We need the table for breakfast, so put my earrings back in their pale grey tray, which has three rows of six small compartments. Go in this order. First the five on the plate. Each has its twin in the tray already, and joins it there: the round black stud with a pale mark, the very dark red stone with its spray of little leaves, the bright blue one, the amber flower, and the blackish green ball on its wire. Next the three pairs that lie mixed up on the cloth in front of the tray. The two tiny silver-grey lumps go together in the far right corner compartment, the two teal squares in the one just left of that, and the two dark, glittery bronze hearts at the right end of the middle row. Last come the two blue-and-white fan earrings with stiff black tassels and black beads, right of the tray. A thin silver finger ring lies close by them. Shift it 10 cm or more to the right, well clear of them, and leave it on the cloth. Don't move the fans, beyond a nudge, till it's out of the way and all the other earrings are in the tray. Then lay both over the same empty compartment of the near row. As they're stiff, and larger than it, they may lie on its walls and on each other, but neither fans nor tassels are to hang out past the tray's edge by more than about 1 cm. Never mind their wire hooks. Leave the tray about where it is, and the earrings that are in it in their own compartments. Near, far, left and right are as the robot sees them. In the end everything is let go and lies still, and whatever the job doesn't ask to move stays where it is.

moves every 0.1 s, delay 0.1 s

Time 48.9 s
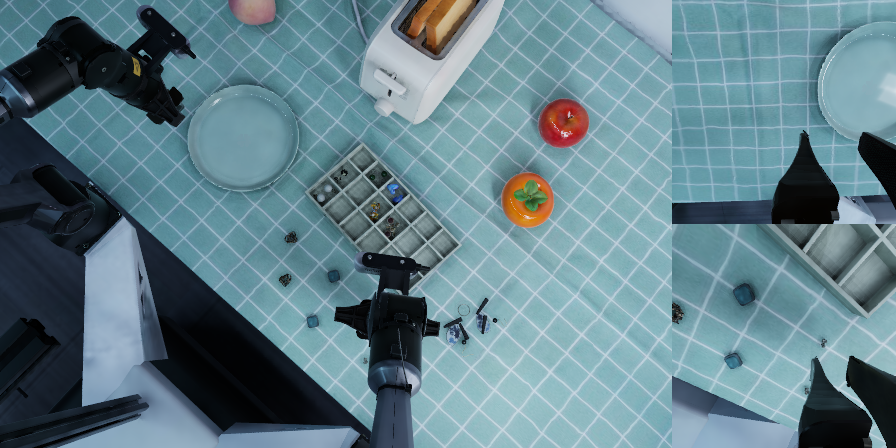C579 R515743259502600501599498485027 L433725344513598516570502429049

L502501500
L502501500
hold
hold
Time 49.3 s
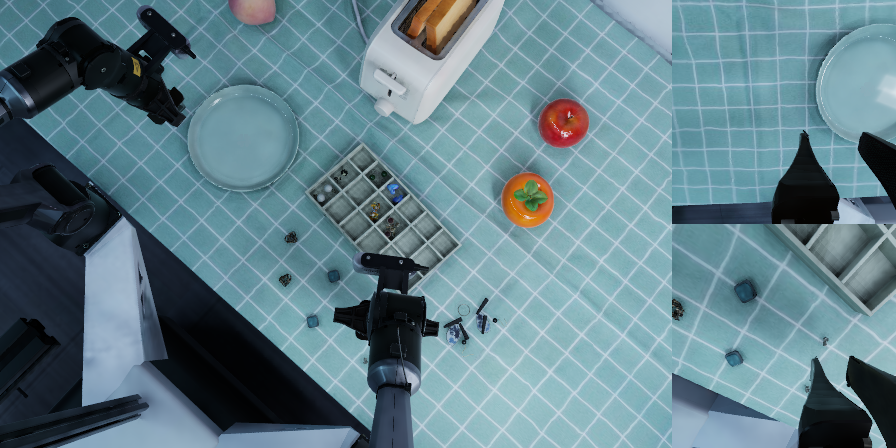C579 R515743259501600500599499486027 L434725344514598516571502429049

hold
hold
R501505506
R501509512
R501515512
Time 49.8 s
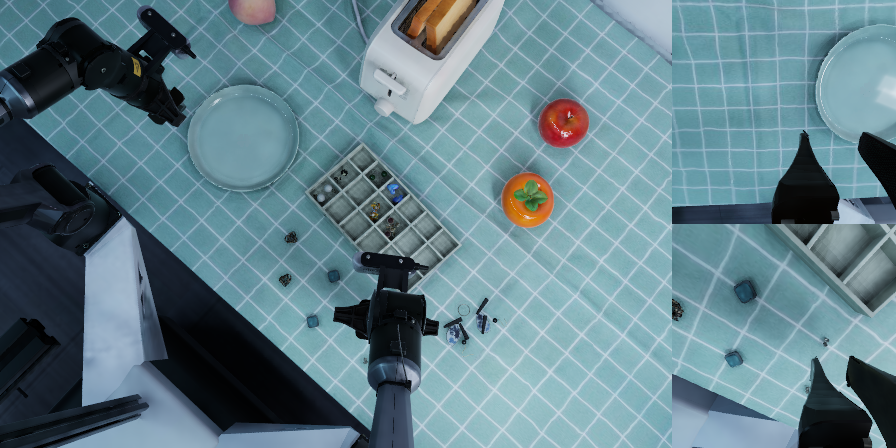C579 R515744259501600498599499486027 L434725344515598516571501429049

R501518510
R501519508
R501519505
R501515501
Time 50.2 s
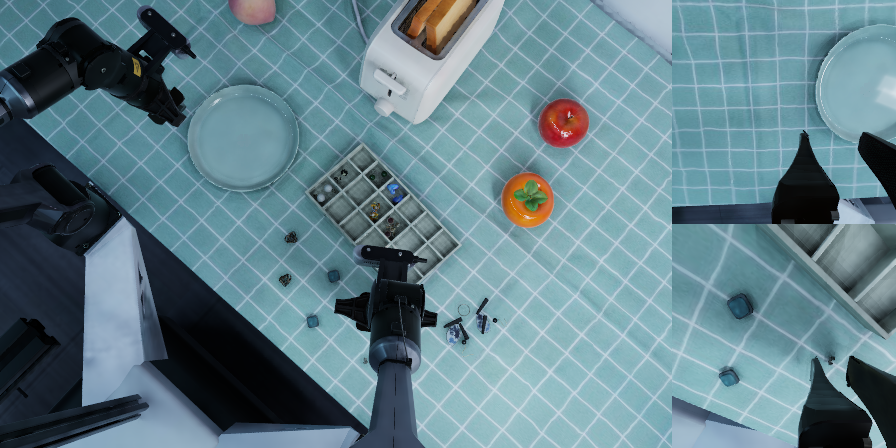C579 R515749262501600498599499486027 L434725344515598516571501429049

R500511500
R500507500
R500505499
R500503499
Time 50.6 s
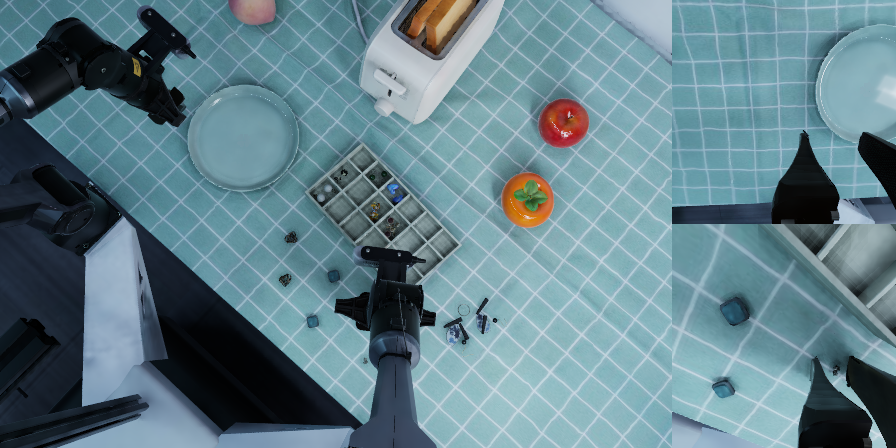C579 R515752262501600498599499486027 L434725344515598516571501429049

R500503499
R500503499
R500503499
R500503499
R500503499
R500503499501500500473
R500503499501500500473
R500503498500500500487
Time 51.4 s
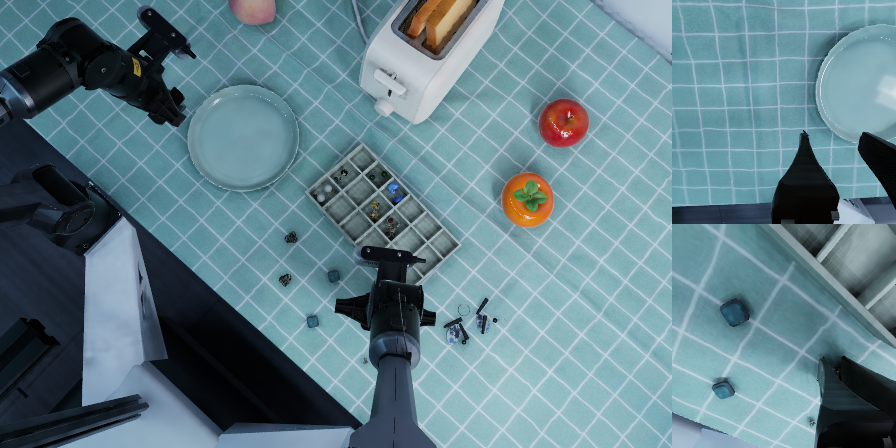C579 R516752263501600499599499486009 L434725344515598516571501429049

R500503498
R500503498
R500503498
R500494498
R500485498
R506470505
R512455513
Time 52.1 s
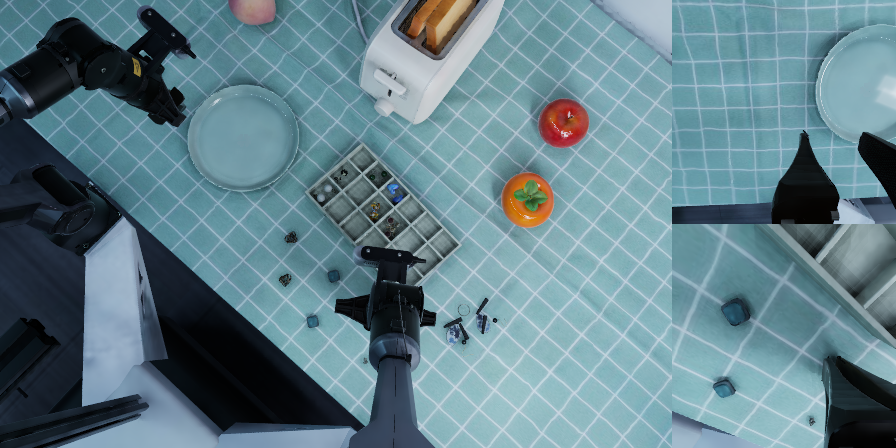C579 R515750263501600499599499486005 L434725344515598516571501429049

R527456532500497500496
R541464544500496500496
R546478548500495500496
R544489545499496500496
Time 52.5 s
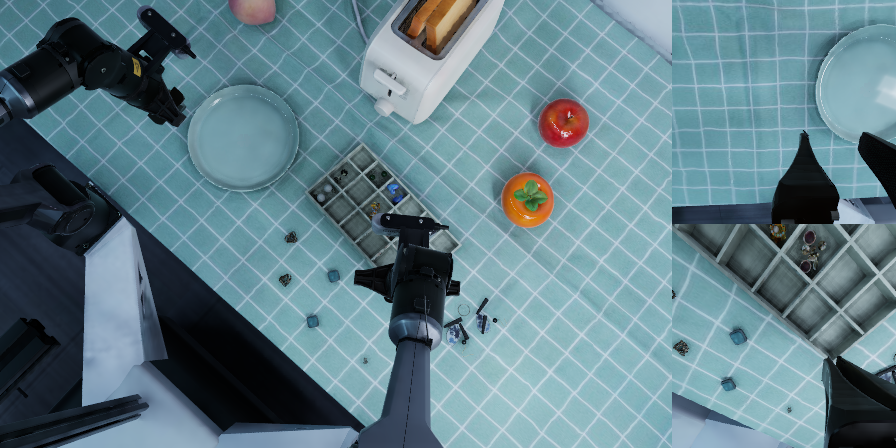C579 R524739274501600500599499490005 L434725344515598516571501429049

R537498537499497500496
R531502531499498500496
R522505520
R516505513
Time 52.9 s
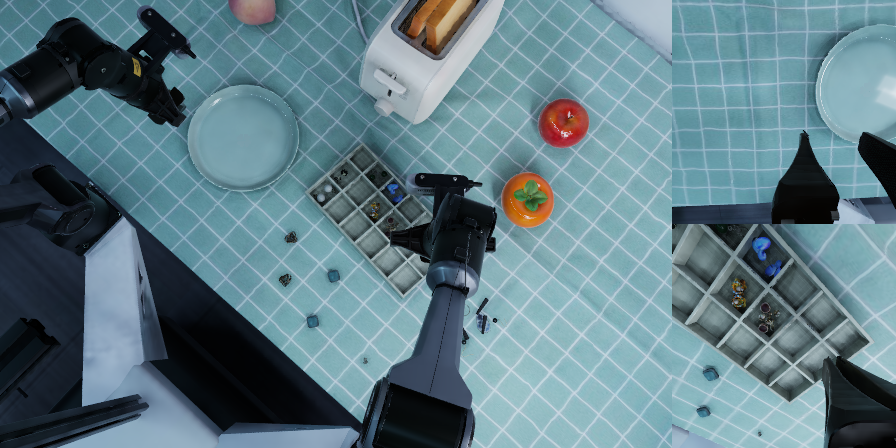C579 R536740287501600500600499494005 L434725344515598516571501429049

R509505506
R506504503
R505500502
R505497502
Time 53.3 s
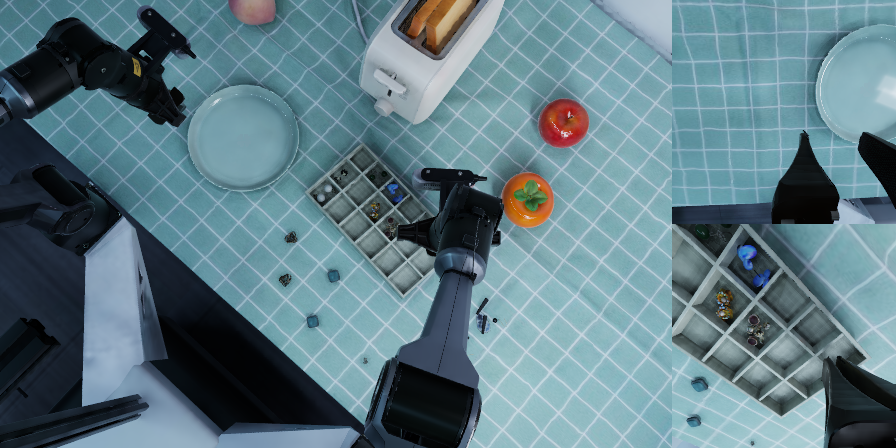C579 R538743289500600498600500494005 L434725344515598516571501429049

R505496502
R505496502
R505496502
R505496502
R504496502
R502496502
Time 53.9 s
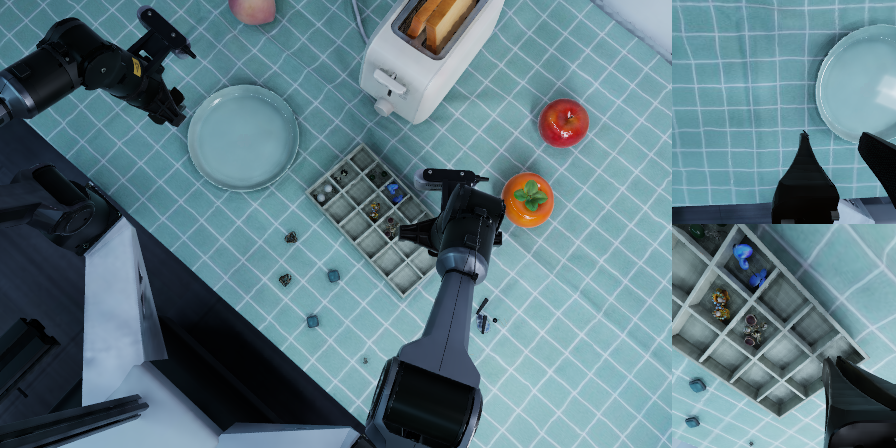C579 R539743289500600498600500494005 L434725344515598516571501429049

R501497501
R500498501
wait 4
R501503501
R502507502
R502506502
R501506502
